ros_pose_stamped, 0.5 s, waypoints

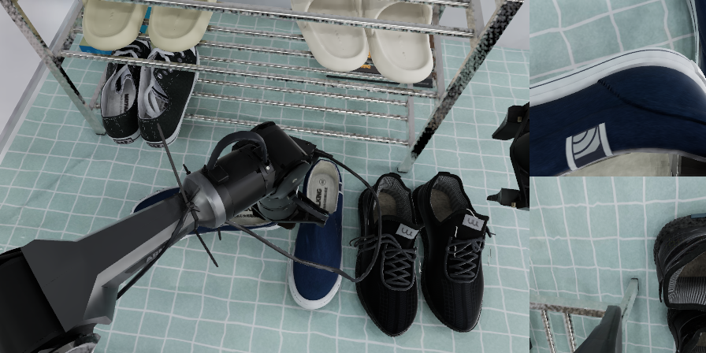R 405 -280 196, 29 3 -96, -96 5 -29, 89. L 312 36 119, 10 -5 -99, -26 -97 2, 15. Camera 83 28 690, 46 6 -89, 14 -99 0
right_pose: {position: {x: 0.4046, y: -0.2799, z: 0.1958}, orientation: {x: -0.683, y: 0.716, z: -0.091, w: 0.115}}
right_gripper: {position: 0.0894}
left_pose: {position: {x: 0.3120, y: 0.0360, z: 0.1192}, orientation: {x: 0.990, y: -0.130, z: 0.054, w: 0.017}}
left_gripper: {position: 0.0150}

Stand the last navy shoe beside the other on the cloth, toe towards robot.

right_pose: {position: {x: 0.4046, y: -0.2800, z: 0.1956}, orientation: {x: -0.683, y: 0.716, z: -0.091, w: 0.115}}
right_gripper: {position: 0.0896}
left_pose: {position: {x: 0.3399, y: 0.0483, z: 0.1041}, orientation: {x: 0.980, y: 0.192, z: 0.003, w: 0.050}}
left_gripper: {position: 0.0000}
